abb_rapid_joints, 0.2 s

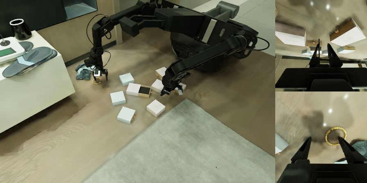R joints -4 111 -100 -1 11 -47, 421 -335 26, 12 13 -98, 73 -68 0, 84. L joints -31 120 -35 -83 10 -130, 209 112 75, 24 -35 -91, 82 58 0, 23. Camera 862 617 948, -45 -52 -73, -76 65 0
T_ROB_R: MoveAbsJ [-4.3,111.2,-100.0,-1.3,11.3,-46.8], vmax, fine, tool0;
T_ROB_R: g_MoveTo 84.2;
T_ROB_L: MoveAbsJ [-30.5,119.7,-35.1,-82.9,9.7,-129.8], vmax, fine, tool0;
T_ROB_L: g_MoveTo 22.7;

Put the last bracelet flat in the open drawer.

T_ROB_R: MoveAbsJ [-4.4,112.4,-101.9,-0.3,11.1,-46.9], vmax, fine, tool0;
T_ROB_R: g_MoveTo 44.7;
T_ROB_L: g_MoveTo 23.5;
